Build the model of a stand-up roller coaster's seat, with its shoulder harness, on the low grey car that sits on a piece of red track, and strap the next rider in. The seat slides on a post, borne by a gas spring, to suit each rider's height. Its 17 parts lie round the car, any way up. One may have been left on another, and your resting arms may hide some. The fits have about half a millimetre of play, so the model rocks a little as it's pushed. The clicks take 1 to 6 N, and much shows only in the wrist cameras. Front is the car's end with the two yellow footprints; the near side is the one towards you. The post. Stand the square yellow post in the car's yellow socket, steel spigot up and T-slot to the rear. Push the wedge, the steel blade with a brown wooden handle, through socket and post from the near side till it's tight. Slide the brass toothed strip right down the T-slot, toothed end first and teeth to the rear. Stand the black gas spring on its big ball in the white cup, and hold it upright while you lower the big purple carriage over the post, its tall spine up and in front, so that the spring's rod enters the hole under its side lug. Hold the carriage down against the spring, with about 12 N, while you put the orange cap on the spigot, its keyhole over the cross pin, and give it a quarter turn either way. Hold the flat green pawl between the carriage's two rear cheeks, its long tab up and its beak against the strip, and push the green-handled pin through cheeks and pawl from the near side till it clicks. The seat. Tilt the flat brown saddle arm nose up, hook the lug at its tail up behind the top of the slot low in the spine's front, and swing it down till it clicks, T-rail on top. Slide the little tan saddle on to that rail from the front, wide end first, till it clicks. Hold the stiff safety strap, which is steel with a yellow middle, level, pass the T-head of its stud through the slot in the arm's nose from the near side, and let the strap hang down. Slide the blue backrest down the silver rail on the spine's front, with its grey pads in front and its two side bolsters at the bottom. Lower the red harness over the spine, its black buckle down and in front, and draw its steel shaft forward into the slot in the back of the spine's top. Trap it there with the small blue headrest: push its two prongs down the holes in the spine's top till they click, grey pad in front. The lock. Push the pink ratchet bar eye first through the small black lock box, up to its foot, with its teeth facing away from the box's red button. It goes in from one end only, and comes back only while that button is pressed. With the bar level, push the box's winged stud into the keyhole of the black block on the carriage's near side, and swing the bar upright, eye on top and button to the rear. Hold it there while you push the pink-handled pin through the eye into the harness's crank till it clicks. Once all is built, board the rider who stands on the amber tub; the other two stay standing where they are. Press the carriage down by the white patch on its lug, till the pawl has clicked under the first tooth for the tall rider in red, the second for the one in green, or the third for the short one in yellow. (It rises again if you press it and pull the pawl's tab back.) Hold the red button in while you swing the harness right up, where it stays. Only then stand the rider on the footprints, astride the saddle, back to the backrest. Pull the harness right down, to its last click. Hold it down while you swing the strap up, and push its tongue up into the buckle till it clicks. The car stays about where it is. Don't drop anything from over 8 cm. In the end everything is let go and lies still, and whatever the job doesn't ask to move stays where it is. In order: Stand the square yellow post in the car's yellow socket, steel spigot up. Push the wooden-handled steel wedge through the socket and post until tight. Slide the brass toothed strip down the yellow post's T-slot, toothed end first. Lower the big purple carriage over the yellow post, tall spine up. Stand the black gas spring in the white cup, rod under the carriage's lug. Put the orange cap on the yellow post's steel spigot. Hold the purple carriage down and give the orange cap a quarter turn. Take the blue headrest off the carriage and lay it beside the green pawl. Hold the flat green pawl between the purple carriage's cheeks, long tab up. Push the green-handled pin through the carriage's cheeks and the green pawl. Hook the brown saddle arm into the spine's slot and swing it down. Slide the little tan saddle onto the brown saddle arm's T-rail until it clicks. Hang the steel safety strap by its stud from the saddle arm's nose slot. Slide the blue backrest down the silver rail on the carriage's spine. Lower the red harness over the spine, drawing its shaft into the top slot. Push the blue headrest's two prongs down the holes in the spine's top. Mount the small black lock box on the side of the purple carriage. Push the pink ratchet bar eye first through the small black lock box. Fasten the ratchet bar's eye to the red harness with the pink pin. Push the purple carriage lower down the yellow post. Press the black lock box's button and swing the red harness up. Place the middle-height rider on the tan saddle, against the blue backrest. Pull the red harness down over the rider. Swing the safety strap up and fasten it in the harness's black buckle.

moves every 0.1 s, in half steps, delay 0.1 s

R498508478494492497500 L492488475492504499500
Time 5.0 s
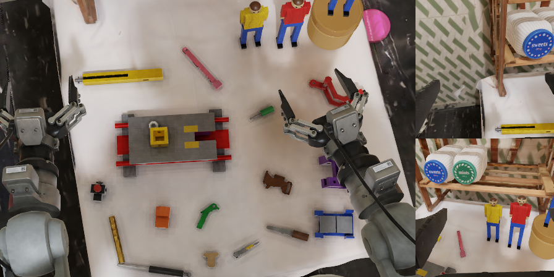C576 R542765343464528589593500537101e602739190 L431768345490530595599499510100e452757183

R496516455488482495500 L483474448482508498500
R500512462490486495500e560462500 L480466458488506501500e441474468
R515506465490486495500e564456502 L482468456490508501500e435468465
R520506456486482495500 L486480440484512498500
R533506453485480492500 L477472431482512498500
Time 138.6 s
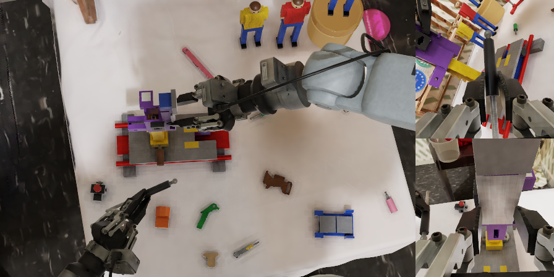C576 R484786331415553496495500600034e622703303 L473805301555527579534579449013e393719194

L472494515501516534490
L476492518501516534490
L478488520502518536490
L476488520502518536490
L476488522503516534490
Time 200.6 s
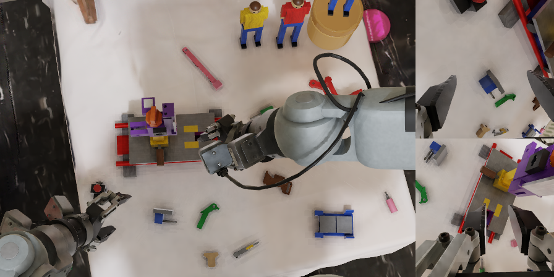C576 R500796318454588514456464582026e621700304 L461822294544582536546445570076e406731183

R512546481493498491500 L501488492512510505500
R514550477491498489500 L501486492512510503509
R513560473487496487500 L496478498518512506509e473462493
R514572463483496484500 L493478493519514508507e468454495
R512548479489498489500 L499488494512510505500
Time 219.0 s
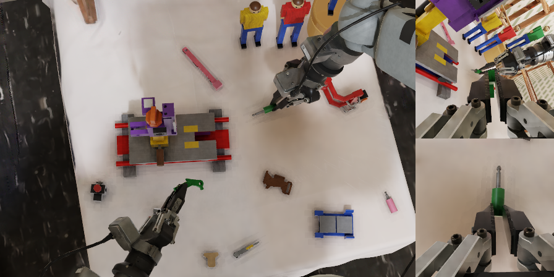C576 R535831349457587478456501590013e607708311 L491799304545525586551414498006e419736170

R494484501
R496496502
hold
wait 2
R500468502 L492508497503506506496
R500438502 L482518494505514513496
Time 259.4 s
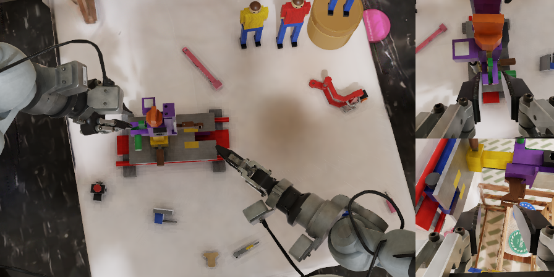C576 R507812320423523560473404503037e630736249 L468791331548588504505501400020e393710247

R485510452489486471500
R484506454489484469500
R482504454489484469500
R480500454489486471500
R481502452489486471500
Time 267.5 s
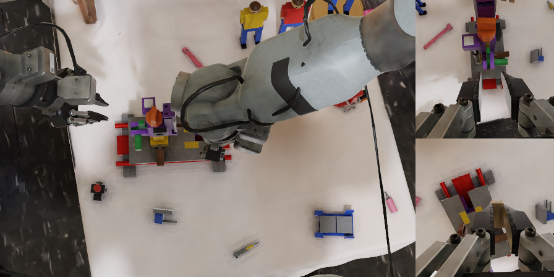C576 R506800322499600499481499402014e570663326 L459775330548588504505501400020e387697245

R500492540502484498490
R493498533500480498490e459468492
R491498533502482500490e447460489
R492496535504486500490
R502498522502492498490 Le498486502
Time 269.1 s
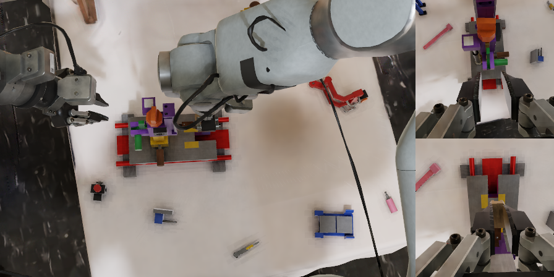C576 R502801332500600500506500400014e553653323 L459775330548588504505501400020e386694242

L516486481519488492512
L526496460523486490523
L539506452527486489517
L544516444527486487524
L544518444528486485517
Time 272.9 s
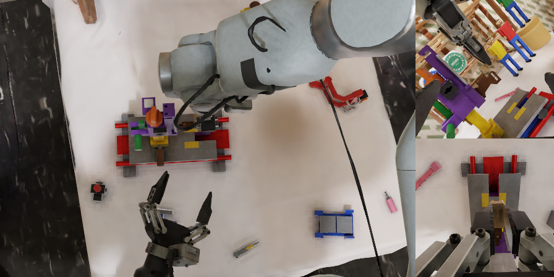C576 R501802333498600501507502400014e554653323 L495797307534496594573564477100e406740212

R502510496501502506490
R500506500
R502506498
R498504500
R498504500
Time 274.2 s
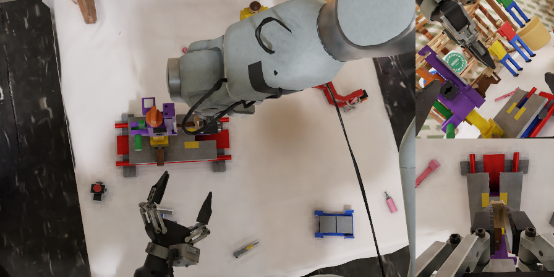C576 R501804332495600502506502400014e555655324 L495797307534496594573564477100e406740212

R494498499
R492498497
R496500498
hold
hold
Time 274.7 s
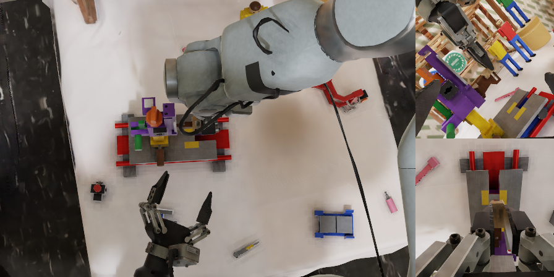C576 R500804332495600502506503400014e554655323 L495797307534496594573564477100e406740212

hold
R490500499
R482500498
R476500498500500498490
R472500497
R470500497
R466500497499498506490
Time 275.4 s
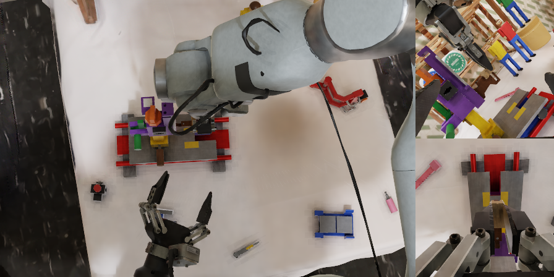C576 R499804333499600503505503400014e552655323 L495797307534496594573564477100e406740212

R464498496499498506490
R482498498
R478498498
R480498498e504508502
R484498498e508508503
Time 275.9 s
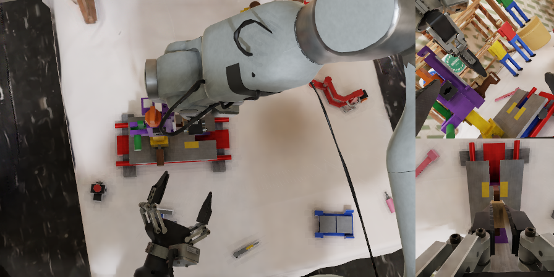C576 R495803332498600502506502400014e550656323 L495797307534496594573564477100e406740212

R484500498
R486500499
R486498499
R486498499
R486498499
R486498499
R486500499
R486500499
R486498499
R486498499
R486498499
R482498498500498502490
R478498498498496498490
R478498498
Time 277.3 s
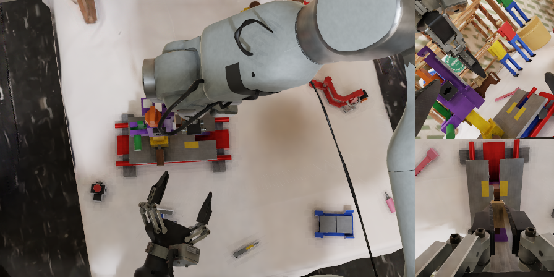C576 R494803332499600502507502400014e550657323 L495797307534496594573564477100e406740212

R486498499
R486498499
R486498499
R486498499
R486498499
R486498499
R486498499
R486498497
R486498497
R486498499
R486498499
R486498497
R492500499
R500500500500500500490
R498500500500500500514
R498500500500500500507
hold
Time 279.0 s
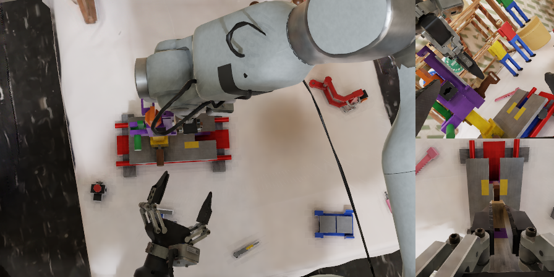C576 R494803332501600502507502400021e548656323 L495797307534496594573564477100e406740212

hold
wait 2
R498478500
R498458500
R498446502
R500448502
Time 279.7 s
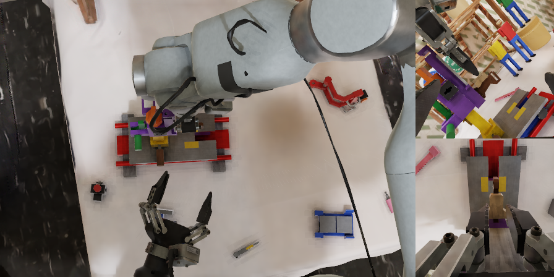C576 R493797332500600502507502400021e549653322 L495797307534496594573564477100e406740212

R502468500
R502488500
R504498498
hold
hold
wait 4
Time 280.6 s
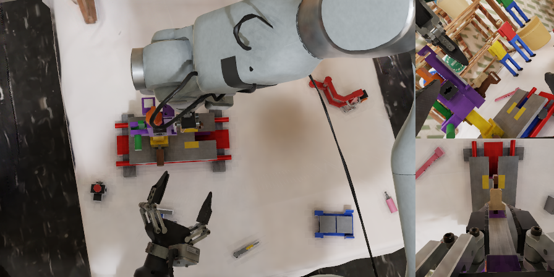C576 R494793332500600502507502400021e551650321 L495797307534496594573564477100e406739212

hold
R496500498499510506504 L506516482490506499484
R492502497499522510500 L511530467480512498484
R493502491499530514508 L513538451472516499468
R492504483496532516506e532502505 L515540445468516497477
R498502482496534516508e534500503 L516538443466518495468
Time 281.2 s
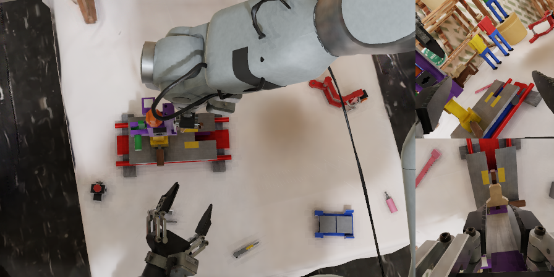C576 R492793331491600501487500401028e558651323 L497806299543513589570558458069e402735210

R503502486499534514506 L514536441468518495478
R507500489498534516508 L510534443468518497469
R504498484498534516506 L512536441468520495479
R508500481498534516509 L514536443469518493481
R504500480496534516507 L513540445469518493490
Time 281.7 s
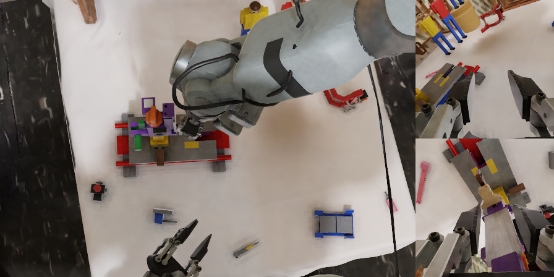C576 R493793329478597506457495410039e569652324 L500817283558535574563538432031e396728210

R508502481496534516509 L519540446469518491494
R506500484498534516506e558530502 L521544452469518493500
R508502481496534516508e560532500 L530550463471518491500
R506502480496534518506 L536550477471518489500
R508500483496534516508 L537542496475514491500
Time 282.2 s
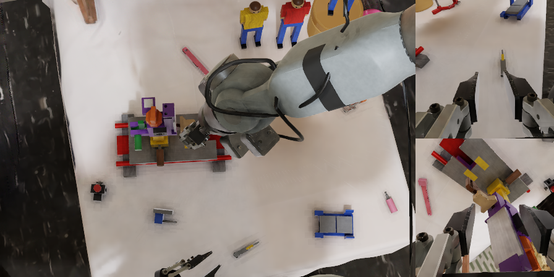C576 R495792326467593513432486428051e582658324 L508829271572547551553510416025e395727213

R510500481495534514506 L531532511480512494500
R508500481491534513508 L517518510490508497500
R508500483487534511506 L501506508
R509500487485534509508 L496504502
R507498489485534511506e543534490
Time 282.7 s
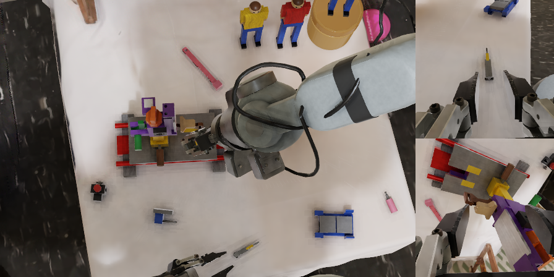C576 R497792323462591516416472454062e593664322 L513833273576549542548501412025e397730218

R509500489485534511509e545536488
R509500487483534508507
R507500487483534508509
R507500489483534508506
R511500487483534508509
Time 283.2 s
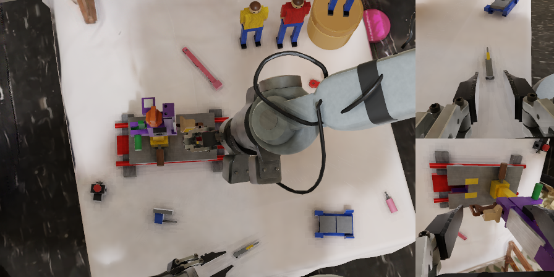C576 R499791320459590515409461487075e603670319 L512833273576549542548501412025e397730218

R509498491485534511506
R509500489483534510509
R509500487483534508506
R509498491483534508509
R509498489483534510506e541536476
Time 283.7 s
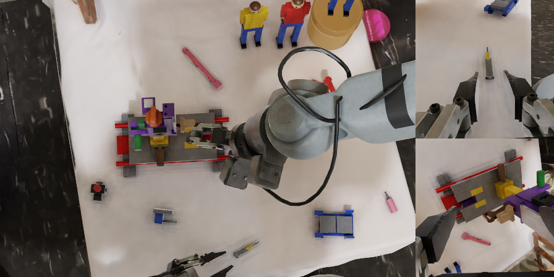C576 R502791318456589515414454521087e612676315 L512833273576549542548501412025e397730218

R511500491483534510508e541536472
R509500487481534508505
R509500491481532508508
R509500491481532508506
R513502493481532508500
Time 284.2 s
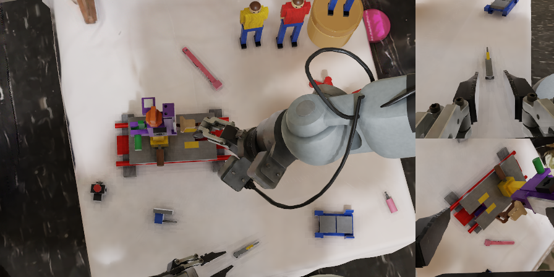C576 R504790316454587514429454553098e620682309 L512833273576549542548501412025e397730218

R511500491481532508500
R515500493481534508500
R513500493481532508500
R515500493481532508500
R513500495481532508500
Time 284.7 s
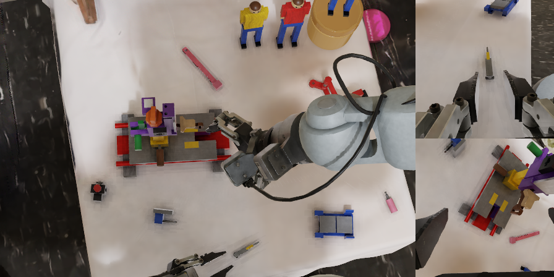C576 R507790315450586513452460578099e627685302 L512833273576549542548501412025e397730218

R515502495479532508500
R514502499479532508500
R516502504481532506500
R516502506481532506500
R511504507481532508500
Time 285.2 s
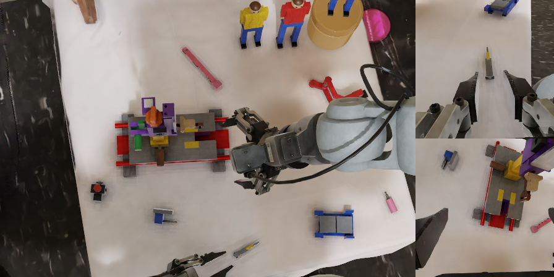C576 R510789315448584513480473594099e633688296 L512833273576549542548501412025e397730218

R511504509481534508500
R509506511475530506500
R509506511472526503500
R506506519474526501500
R504506517474526501500
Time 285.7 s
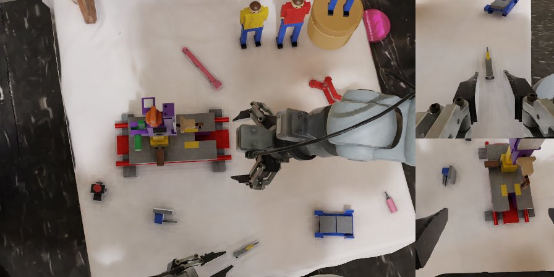C576 R512790317446584508507495600099e635689293 L512833273576549542548501412025e397730218

R503506514472526503500
R504506517472526503500
R502506516472526503500
R501506514472524503500
R501508514472524503500e491494513
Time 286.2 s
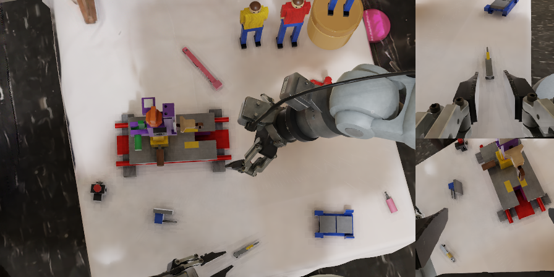C576 R512790321444583499529521593099e634691294 L512833273576549542548501412025e397730218

R502508516472526503500e490490515
R502506518474526501500
R502506518474526501500
R501506514472524503500
R501508514472524503500
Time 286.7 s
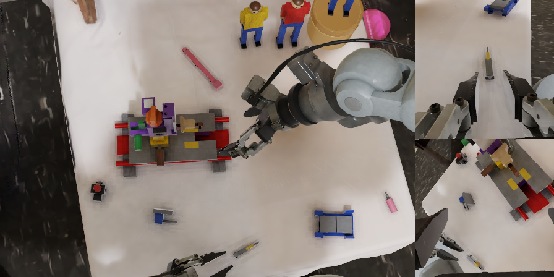C576 R511790324439579491548545576099e633690296 L512833273576549542548501412025e397730218

R501508512476522502500e491494513
R501506510480518502500e488488515
R503506506490508501500
R504504504
hold
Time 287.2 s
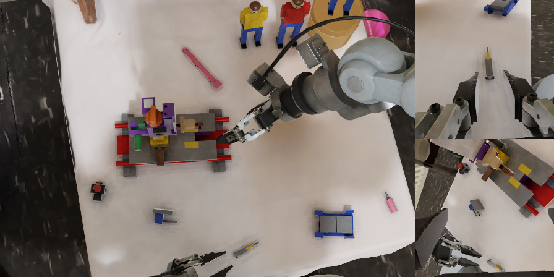C576 R511791326437577488556555562099e631690297 L512833273576549542548501412025e398731219

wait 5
L515510510498498500500
L530520519496498498500
L536518522
L526516517
L517514510
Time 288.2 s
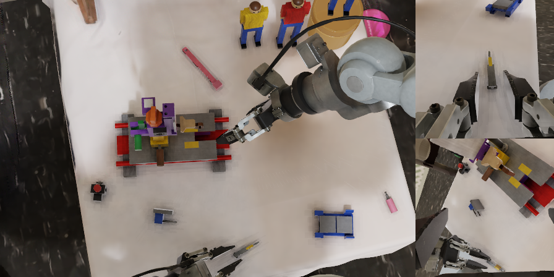C576 R511791326437577488555555562099e631690298 L518836277576549542549500413025e401734221

L516510506
L508506503500500500476
L502502500500500500476
L500500500500498500485
L502500500500498500494
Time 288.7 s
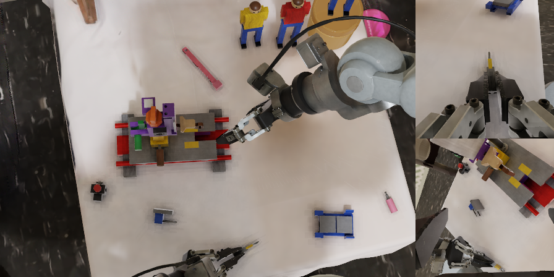C576 R511791326437577488555555562099e631690298 L519838277576549542549500413008e403736222

L502500500500500500494
L502500498500500500494
L500478500
L500456500
L502444502
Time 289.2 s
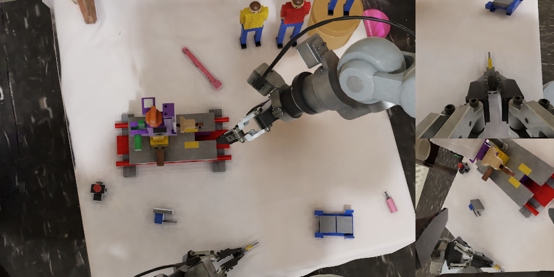C576 R511791326437577488555555562099e631690298 L519835276576550542549499413008e402735221

L505442507
L506462505
L504482504
L500496502
L500496504
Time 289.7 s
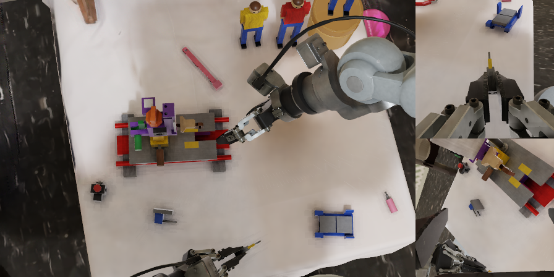C576 R511791326437577488555555562099e631690297 L520828277576549542549500413008e398731221

L500496504
L500496502
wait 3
R492510481505496509467 L501490510508510503494
R484518462510490519467 L504482519515518508494
R486534438510484525460 L499476526519526510494
R488540435511482527460 L498472524521530512494
R495540431513482527463 L487472529525530513494
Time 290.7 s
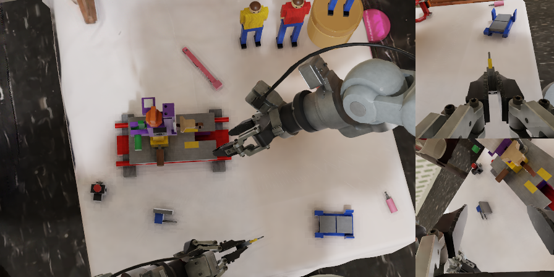C576 R507795317426566488538557573050e632693296 L520823281579550535533514407008e397728225

R497534427513482527477 L485470527525530513494
R501522434512486523491 L480474522523530512494
R502512444510488519500 L478472522523530510494
R501504468505494511500 L474476520523530510494
R503504490 L472478519523528512494
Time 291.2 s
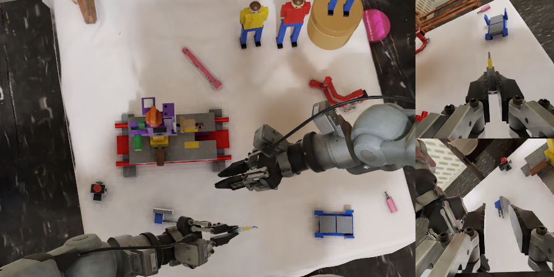C576 R506800303416552484518554582027e632698294 L515816286582551524504536407008e393721231

L470480519523528512494
L470478517523530512494
L468478519523530512494
L468478521525530513494
L470480521525530513494
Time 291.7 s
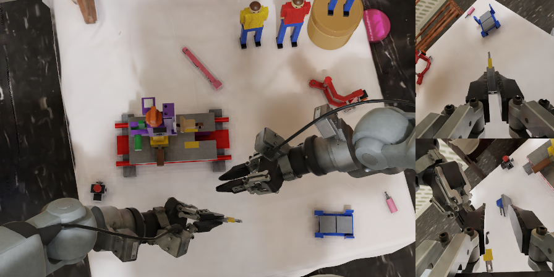C576 R507800303416552484518554582027e632699293 L508811291581556513476554419008e390714236

L470480519523530512494
L470480523523530512494
L469480527523528512494
L473480531523528512494
L479482530523528512494
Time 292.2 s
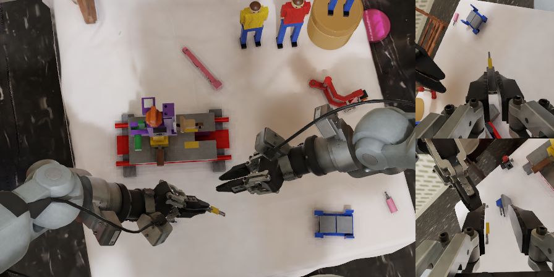C576 R507800303416552484518554582027e632699293 L501806295577563504450564442008e389708241

L490488523515518508494
L494490520512514505494
L494492516511516507494
L496490520511514507494
L498490518512512505494
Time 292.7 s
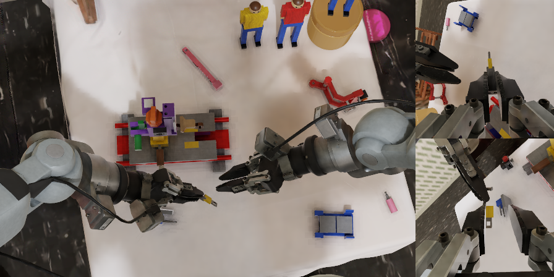C576 R507800303416552484518554582027e632699293 L499803300574568501439567458008e390705245

L499496508506508503494e502484520
L501496508504508502494e504480524
L499498510506510505494
L499496514510510505494
L501498510508508505494
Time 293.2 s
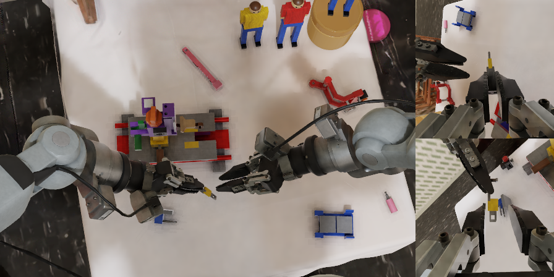C576 R507800303416552484518554582027e632699293 L499801303571570499434567468008e391702249

L502498504504506502494e504488517
Le503488514
hold
L500504498
hold
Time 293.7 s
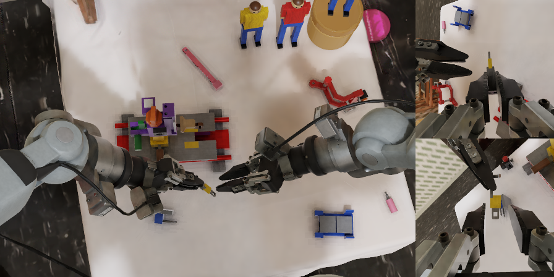C576 R507800303416552484518554582027e632699293 L499801304571571499432568471008e391701251

hold
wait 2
R490508497
R482512494498500500500
R481512492
R486512497498502500500
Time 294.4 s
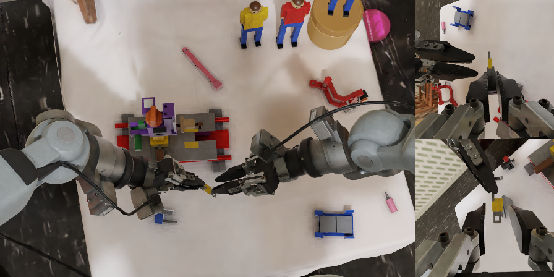C576 R504801302416552484518555582027e631700294 L499801303571571498432567471008e391701252

R492510497
R490508497
R488508499
R486508497
R490508497
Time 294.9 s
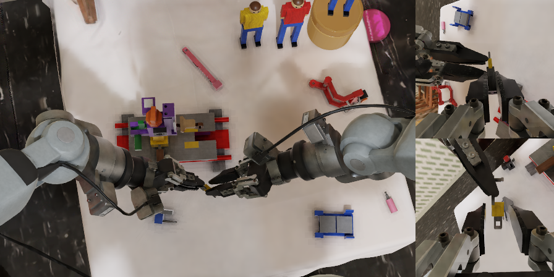C576 R501803302416552484519555581027e629702296 L499801303571571498432567471008e391701252

R494504499500500500474
R498502502500500500474
R500500502500500500484
R500500500500498500490
R500500500500498500490
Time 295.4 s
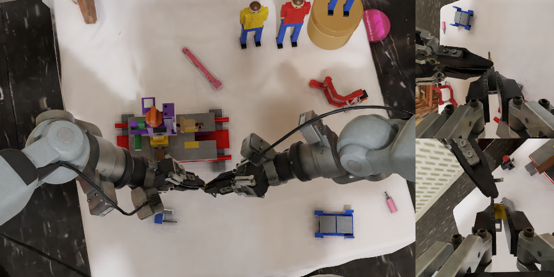C576 R501804302416552484519555581012e628703296 L500801303571571498432567471008e391701252

R498500498500500500490
hold
hold
hold
hold
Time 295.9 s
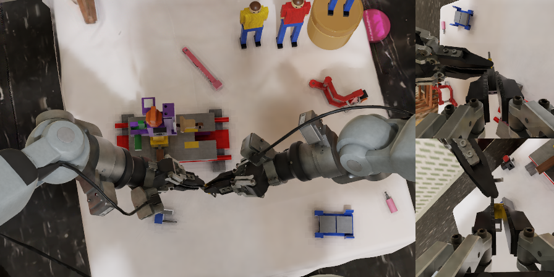C576 R501804302416552485519555581012e628703296 L499801304571571499432567471008e391701252

L500500500500500500514
L500500500500500500514
L500500500500500500511
hold
hold
hold
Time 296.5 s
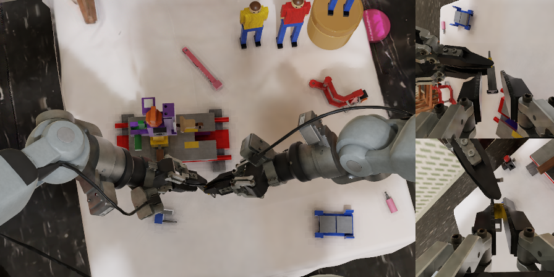C576 R501804302416552484519555581013e628703296 L499801304571571499432567471020e391700251

hold
L482482500
L466466501
L459458504
L464458502
L480474502e490470495
L496488502e498480504
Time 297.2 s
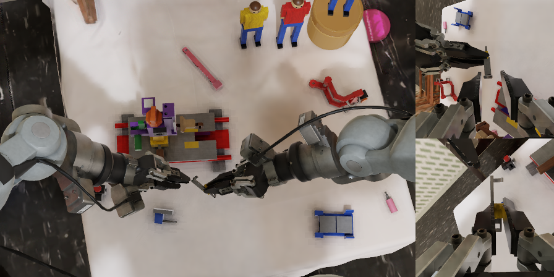C576 R501804302416552484519555581013e628703296 L491794304571571499432567471020e388695247

L502498498
L504498498
L504498500
hold
hold
hold
